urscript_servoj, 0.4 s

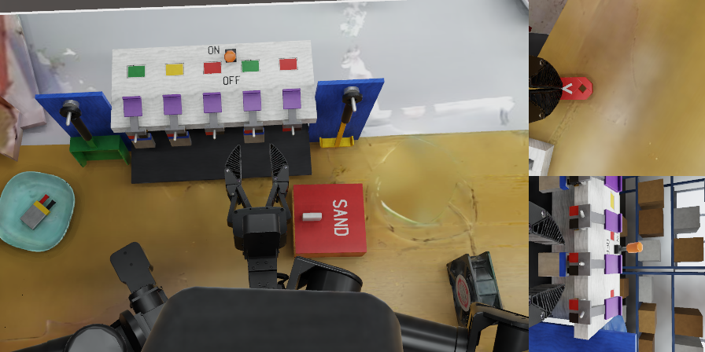R joints -11 -23 74 -99 -24 -9 -70, 392 3 194, 98 2 -21, 1 -100 -1, 45. L joints -8 53 -75 -125 110 -14 74, 131 144 40, 0 0 -100, 48 -88 0, 0. Camera 96 1 1104, 27 -1 -96, -4 -100 0
servoj([-0.1959, -0.4020, 1.2990, -1.7243, -0.4210, -0.1497, -1.2135]) # right
rq_move(147) # right
servoj([-0.1410, 0.9236, -1.3072, -2.1746, 1.9151, -0.2522, 1.2855]) # left
rq_move(255) # left

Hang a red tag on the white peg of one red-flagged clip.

rq_move(145) # right
servoj([-0.1364, 0.9160, -1.3057, -2.1593, 1.9159, -0.2573, 1.2779]) # left
rq_move(158) # left
